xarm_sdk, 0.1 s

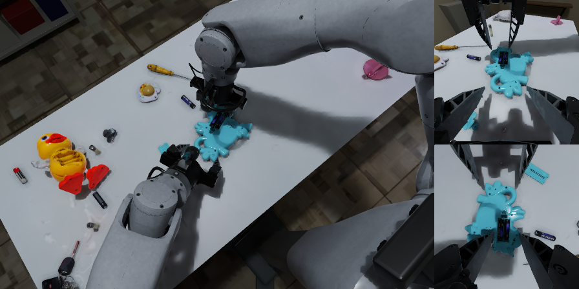R 444 -46 67, -7 16 -99, 93 37 0, 45. L 384 57 48, 28 -66 -70, -92 -39 0, 81. Camera 211 157 747, 23 -20 -95, -66 -75 0
right.set_servo_cartesian([443.7, -46.0, 67.3, -179.7, -9.8, 111.8])
right.set_gripper_position(463)
left.set_servo_cartesian([384.2, 57.2, 47.6, -179.8, -45.6, -67.3])
left.set_gripper_position(835)

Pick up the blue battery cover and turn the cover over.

right.set_servo_cartesian([443.7, -45.8, 67.3, -179.8, -9.7, 111.9])
right.set_gripper_position(471)
left.set_servo_cartesian([385.2, 56.5, 49.0, -180.2, -46.0, -66.5])
left.set_gripper_position(850)
